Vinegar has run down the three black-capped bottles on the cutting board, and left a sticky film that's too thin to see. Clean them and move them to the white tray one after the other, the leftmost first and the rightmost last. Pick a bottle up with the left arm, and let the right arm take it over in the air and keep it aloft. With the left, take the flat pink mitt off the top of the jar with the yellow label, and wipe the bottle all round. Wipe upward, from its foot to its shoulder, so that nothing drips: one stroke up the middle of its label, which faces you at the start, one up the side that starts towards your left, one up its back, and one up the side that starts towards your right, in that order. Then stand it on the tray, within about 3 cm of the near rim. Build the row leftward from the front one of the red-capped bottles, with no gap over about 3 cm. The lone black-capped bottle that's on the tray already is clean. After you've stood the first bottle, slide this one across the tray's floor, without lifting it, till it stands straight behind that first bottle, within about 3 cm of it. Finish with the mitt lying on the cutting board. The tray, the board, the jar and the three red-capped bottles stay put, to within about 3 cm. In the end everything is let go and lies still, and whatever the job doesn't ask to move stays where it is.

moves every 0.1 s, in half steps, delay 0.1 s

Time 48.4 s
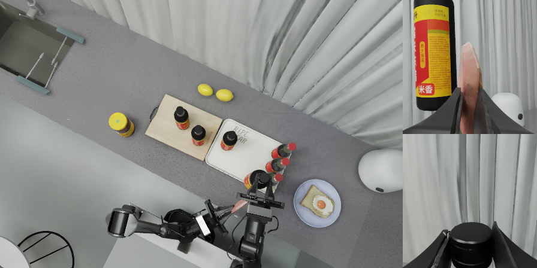C578 R549727264522494597598501478030 L533779236581459543551509414010

R509496495 L516522471515506510491
R506496495 L513520473515508508491
R506496495 L511520474515508508491
R506496495 L511522474515508508491
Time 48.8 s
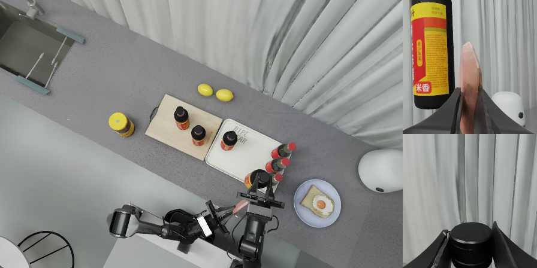C578 R549727265523494597597501477030 L534780236580460544551509415010

R508496494 L513522473516508510491
R508496494 L513522473516508510491
R506496495 L513522473516508510491
R505496493 L513522473516508510491
R505496493 L513522473516508510491
R506496495 L513522473516508510491
R506496495 L513522473516508510491
R504496495 L513522473515508508491
R503496494 L511520474514508509491
R505496493 L508516480510508506491
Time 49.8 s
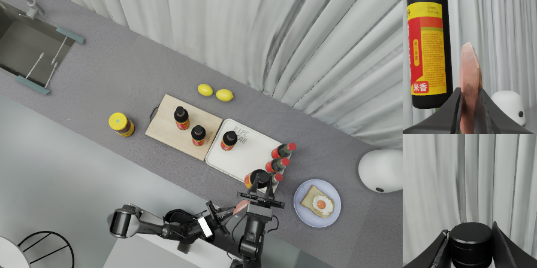C578 R549727265523494597597501477030 L535781235581460542550512415010

R506496495 L505512484509506504491
R508496494 L505512484507506505491
R506496495 L504510486507504505491
R506496495 L504510486507504505491
